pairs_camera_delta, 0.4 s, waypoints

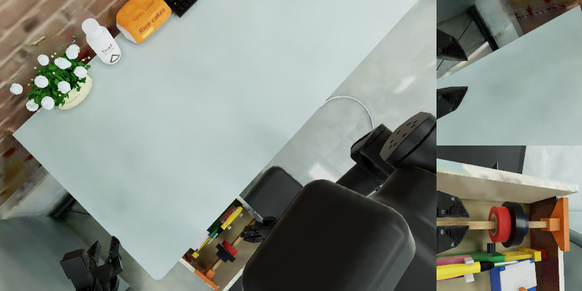R 90 305 1168, -57 32 75, -69 -69 -24, 12. L -291 257 886, -16 -40 90, 96 -28 5, 38. Camera 998, 0 -17 -99

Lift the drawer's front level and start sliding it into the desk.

R: position x=+0 y=+1 z=+13 rotation rx=+2.3 ry=-0.6 rz=+0.6 grip=-3 | L: rotation rx=+0.0 ry=+0.0 rz=+0.0 grip=+1
